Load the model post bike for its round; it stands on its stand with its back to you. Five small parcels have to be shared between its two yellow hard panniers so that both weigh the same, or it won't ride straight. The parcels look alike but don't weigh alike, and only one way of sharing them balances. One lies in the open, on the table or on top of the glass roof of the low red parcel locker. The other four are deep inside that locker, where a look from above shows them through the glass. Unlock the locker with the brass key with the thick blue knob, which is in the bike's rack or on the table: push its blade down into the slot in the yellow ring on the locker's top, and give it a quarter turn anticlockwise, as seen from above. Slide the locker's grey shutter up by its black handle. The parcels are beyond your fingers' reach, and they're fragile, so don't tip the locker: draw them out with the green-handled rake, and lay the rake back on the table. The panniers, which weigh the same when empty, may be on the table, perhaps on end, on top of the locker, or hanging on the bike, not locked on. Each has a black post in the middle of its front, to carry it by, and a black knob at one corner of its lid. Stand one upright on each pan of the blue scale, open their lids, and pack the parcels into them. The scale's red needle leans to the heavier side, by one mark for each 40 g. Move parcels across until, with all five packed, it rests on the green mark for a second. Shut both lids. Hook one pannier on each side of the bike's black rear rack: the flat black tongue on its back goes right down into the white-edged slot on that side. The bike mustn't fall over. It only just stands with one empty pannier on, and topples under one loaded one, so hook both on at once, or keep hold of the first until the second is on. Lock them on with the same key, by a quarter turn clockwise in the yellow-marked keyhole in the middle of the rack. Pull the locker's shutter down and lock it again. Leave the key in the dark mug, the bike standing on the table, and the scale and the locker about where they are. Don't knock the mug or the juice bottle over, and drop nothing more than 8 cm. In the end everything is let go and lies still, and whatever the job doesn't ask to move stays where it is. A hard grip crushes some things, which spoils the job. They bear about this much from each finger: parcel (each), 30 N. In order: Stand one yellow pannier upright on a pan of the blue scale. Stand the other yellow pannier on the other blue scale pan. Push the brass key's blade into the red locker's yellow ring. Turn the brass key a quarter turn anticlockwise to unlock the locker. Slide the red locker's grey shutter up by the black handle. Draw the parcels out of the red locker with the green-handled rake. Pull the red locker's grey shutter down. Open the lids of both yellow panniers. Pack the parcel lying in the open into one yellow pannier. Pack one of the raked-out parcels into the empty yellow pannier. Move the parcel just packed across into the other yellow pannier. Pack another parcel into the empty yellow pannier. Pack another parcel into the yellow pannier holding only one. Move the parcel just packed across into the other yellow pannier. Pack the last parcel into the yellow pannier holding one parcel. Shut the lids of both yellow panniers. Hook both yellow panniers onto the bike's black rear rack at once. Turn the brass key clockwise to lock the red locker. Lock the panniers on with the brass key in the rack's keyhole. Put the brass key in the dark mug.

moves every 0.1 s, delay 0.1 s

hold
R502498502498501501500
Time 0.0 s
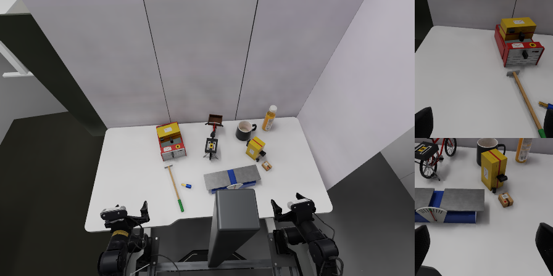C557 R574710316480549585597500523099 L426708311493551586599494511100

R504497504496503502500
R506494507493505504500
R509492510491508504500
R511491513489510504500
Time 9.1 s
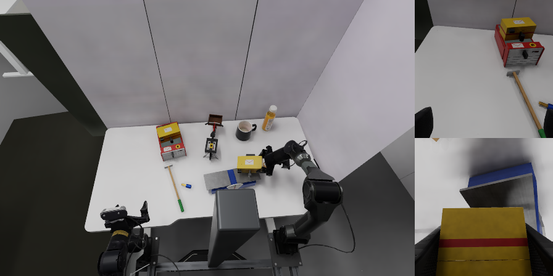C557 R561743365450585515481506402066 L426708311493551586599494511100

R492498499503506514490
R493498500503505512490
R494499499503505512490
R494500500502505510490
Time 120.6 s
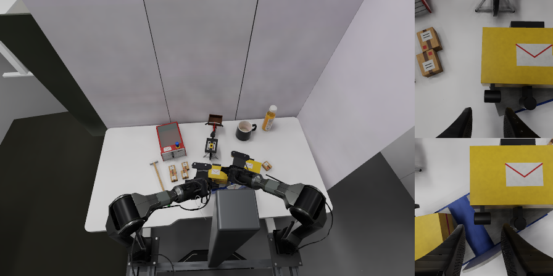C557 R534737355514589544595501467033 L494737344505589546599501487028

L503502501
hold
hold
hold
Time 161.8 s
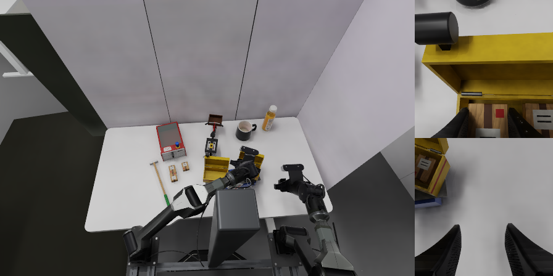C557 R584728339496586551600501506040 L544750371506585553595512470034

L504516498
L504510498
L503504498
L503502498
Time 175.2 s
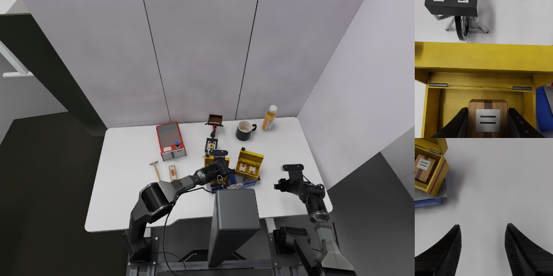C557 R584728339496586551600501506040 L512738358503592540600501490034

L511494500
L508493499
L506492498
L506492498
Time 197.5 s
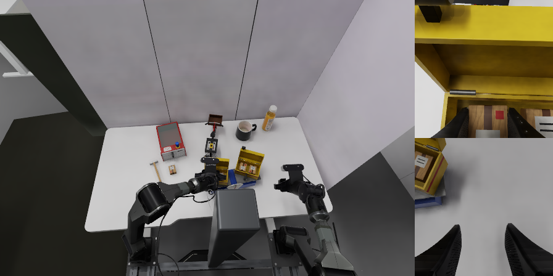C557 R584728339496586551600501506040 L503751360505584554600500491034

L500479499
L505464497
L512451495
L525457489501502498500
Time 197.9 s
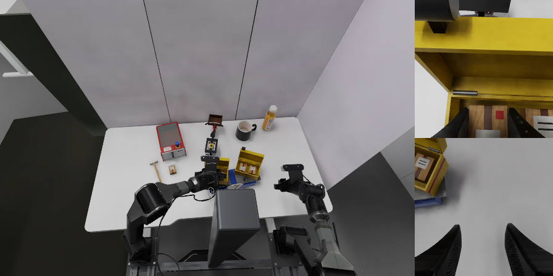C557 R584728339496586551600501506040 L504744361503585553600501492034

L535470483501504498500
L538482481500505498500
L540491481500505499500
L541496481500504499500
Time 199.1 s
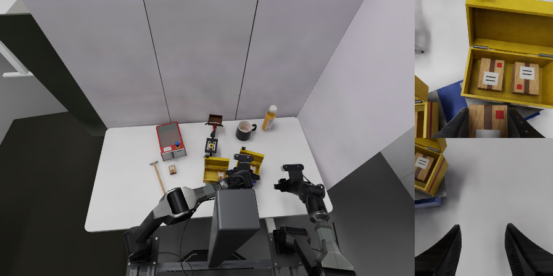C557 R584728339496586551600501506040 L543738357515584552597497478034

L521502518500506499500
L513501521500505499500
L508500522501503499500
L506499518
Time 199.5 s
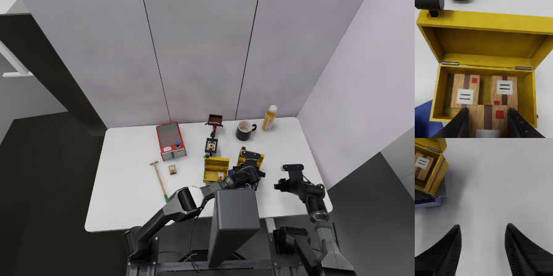C557 R584728339496586551600501506040 L549740363518585550596496472034

L504498511
L504497508501502499500
L504497507
L504497509
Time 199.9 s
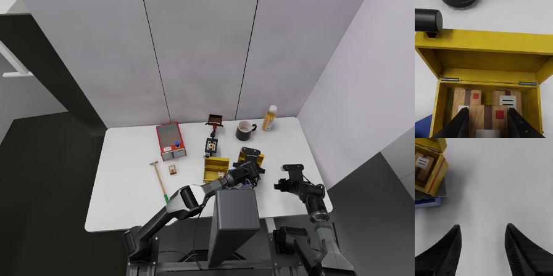C557 R584728339496586551600501506040 L550741366519585550596496471034

L504497509500502499500
L503498510
L503497509
L502497506
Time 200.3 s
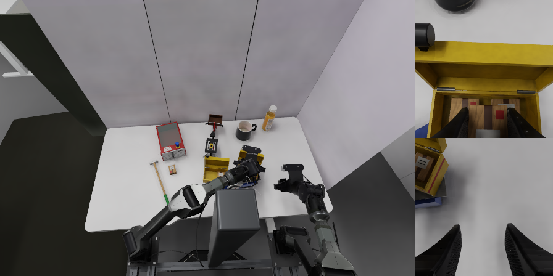C557 R584728339496586551600501506040 L550742369519585549595496469034

L501496504
L501496501
L501496501
L501496501
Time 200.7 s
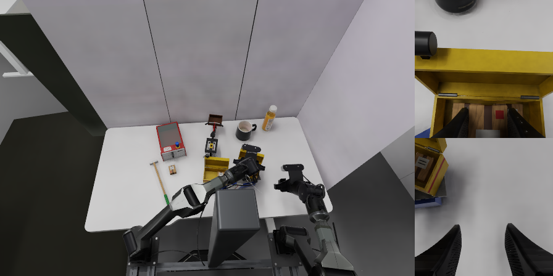C557 R584728339496586551600501506040 L550742369519585549595496469034

L501496501
L501496501
L501496501
L501496501
L501497501
L501497501
L501497501
L500497500
L500497500
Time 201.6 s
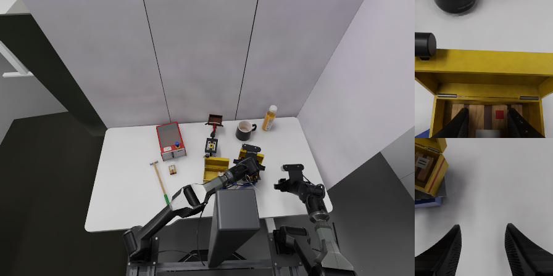C557 R584728339496586551600501506040 L550742370519585549595496469034

L500498500
hold
hold
hold
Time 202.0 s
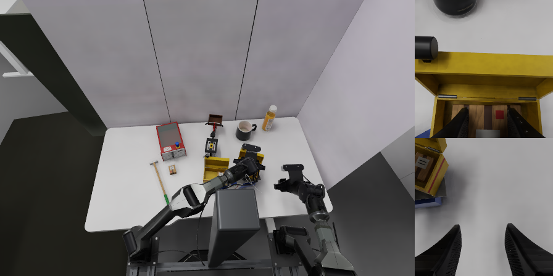C557 R584728339496586551600501506040 L550741370520585550595496469034

L501508500
L501514500501501501500
L501518500
L501519501
L501512501
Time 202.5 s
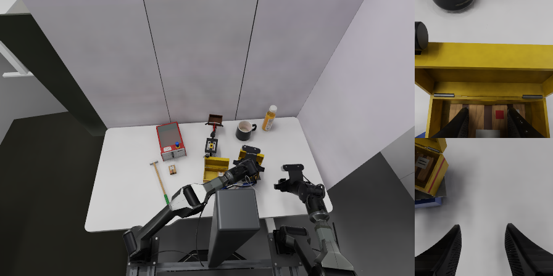C557 R584728339496586551600501506040 L550746369520585549595497468034

L501505501
L500503500
L500502500
hold
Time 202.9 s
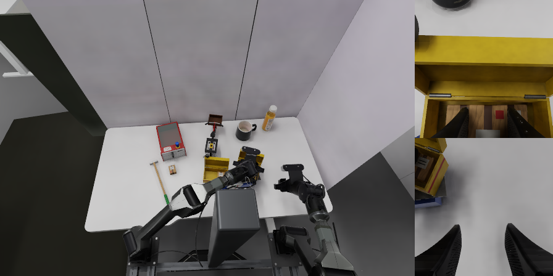C557 R584728339496586551600501506040 L551747370520584550595497468034

L500501500500499501514
L500501500500499501513
L500501500500499501508
L499504499
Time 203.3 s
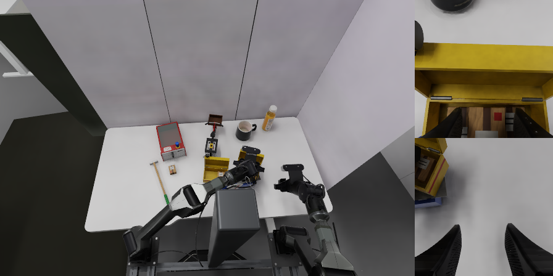C557 R584728339496586551600501506040 L551746370521584551595496468046

L499506498
L499505498
L500497498
L500489498
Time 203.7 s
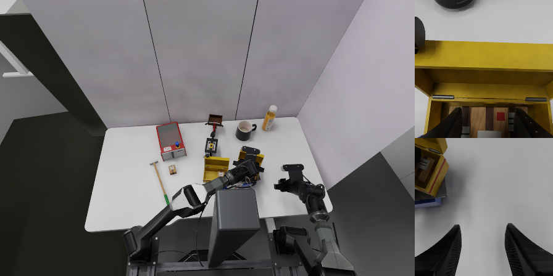C557 R584728339496586551600501506040 L550747370519584550595497469046

L501485498
L501485498
L501489498
L501496497
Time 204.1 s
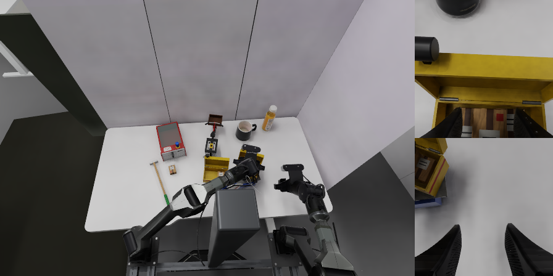C557 R584728339496586551600501506040 L550742371518584551595497470046

L501501497
L502501497
L502501497
L502501497
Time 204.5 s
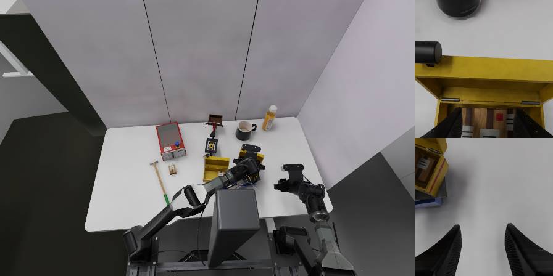C557 R584728339496586551600501506040 L550742371518584551595497470046

L501501497
L501500498
hold
hold
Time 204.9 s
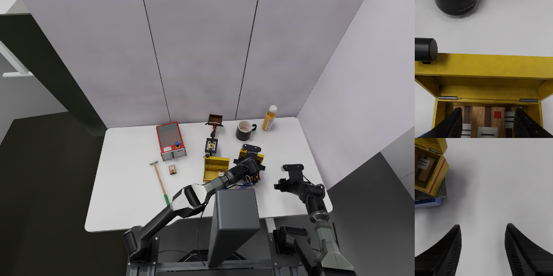C557 R584728339496586551600501506040 L551742370519584550595497469046

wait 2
L493486502
L485473504501499499500
L473456508501498497500
L464443514501496496500
L459451519501495497500
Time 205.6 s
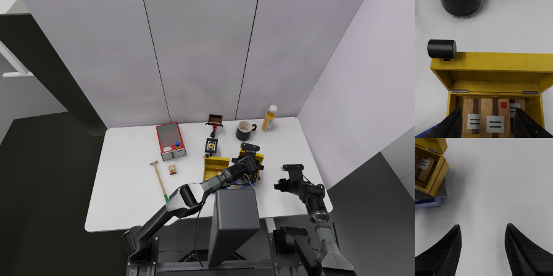C557 R584728339496586551600501506040 L545733369519585550595497469046

L457464520500494499500
L456477517498493502500
L455487516497493503500
L453491515497493502500
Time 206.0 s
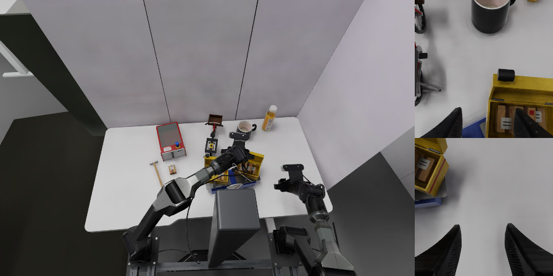C557 R584728339496586551600501506040 L532723375516585550597496476046

L452492515498493501500
L467493512499495500500
L468492513500495499500
L465492513500495499500
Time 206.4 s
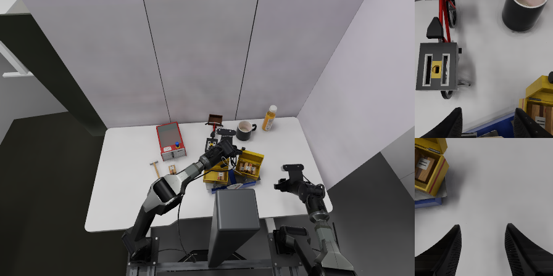C557 R584728339496586551600501506040 L519722378510587548598498482046

L459492513500495499500
L469492512500496498500
L468492510500495499500
L463493508500494499500
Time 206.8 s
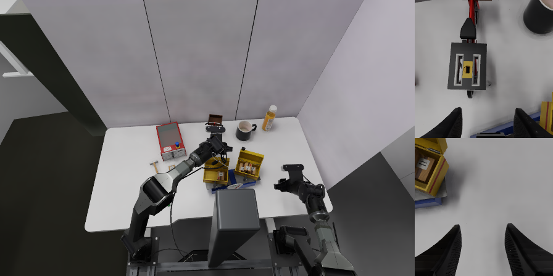C557 R584728339496586551600501506040 L508720380508588547599498487046

L457494506499492499500
L467494506500494499500
L467498507500494499500
L464503507500493499500
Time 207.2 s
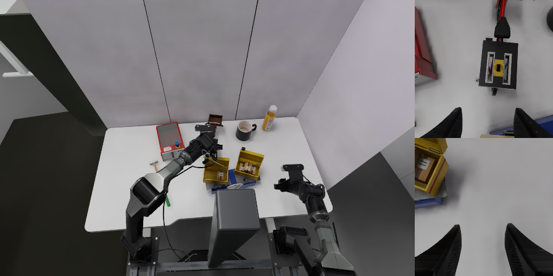C557 R584728339496586551600501506040 L496720380504589546600499493046

L459507507500492499500
L458513508500492499500
L460518507500492499500
L462522507500492498500
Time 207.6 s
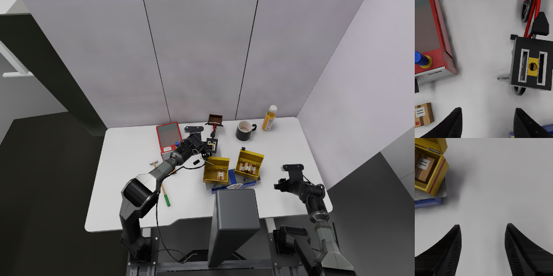C557 R584728339496586551600501506040 L484725380500590544600500500046

L474515506501494498500
L474515505501494498500
L472518504501493499500
L467523504501493499500
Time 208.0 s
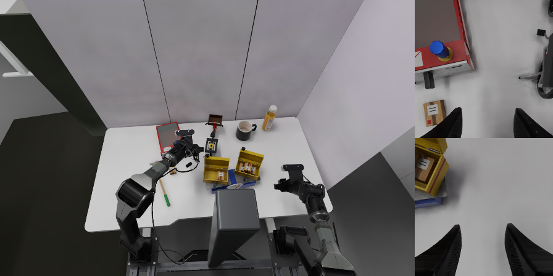C557 R584728339496586551600501506040 L475732380498590543600499506046

L474516505501494499500
L475517502501494499500
L474520499501493500500
L471527496501491500500
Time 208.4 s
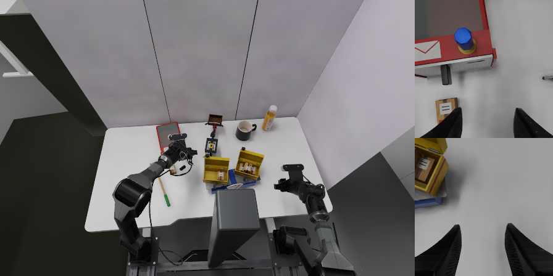C557 R584728339496586551600501506040 L467740379495591541599500512046

L477519498501493500500
L479518498501493499500
L481518498501494499500
L480519497501494499500
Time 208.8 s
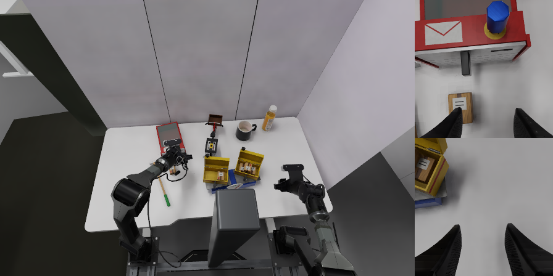C557 R584728339496586551600501506040 L460748376492591540598501518046

L482517498501494500500
L485515498500495500500
L490509500500496500500
L491509500500497500500
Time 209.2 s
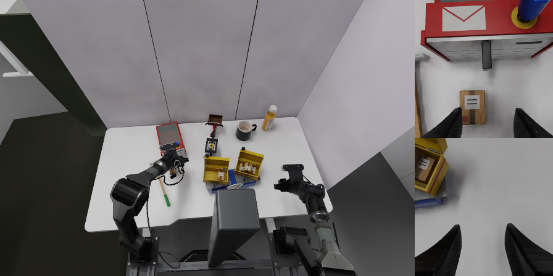C557 R584728339496586551600501506040 L456751375490591539597500523046

L491510500
L490512499500497500500
L490512499499497500500
L490511499499497500500
